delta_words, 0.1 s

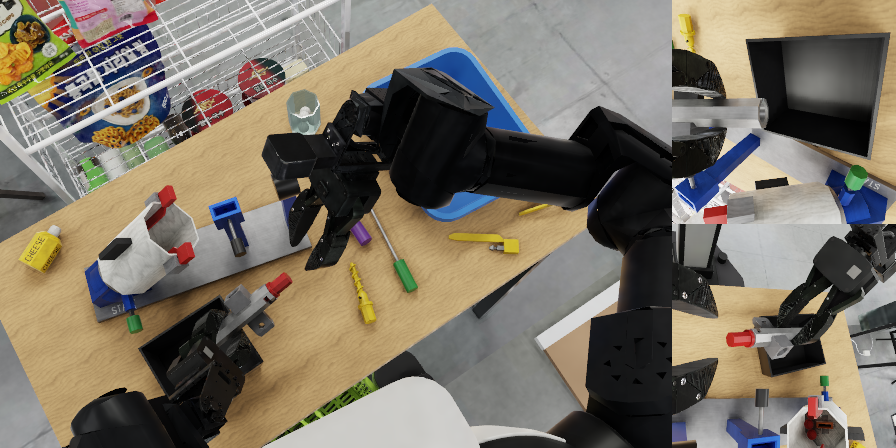R -46 858 266, -40 81 -42, -46 21 86, 41. L -156 938 180, 5 78 62, -64 -45 63, 28. Camera 1077, 0 94 34, 100 0 0

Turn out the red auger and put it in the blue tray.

R left 7 down 2 near 9 tipnear 1 tipleft 1 close 1 L right 1 up 2 away 3 tipaway 0 close 28
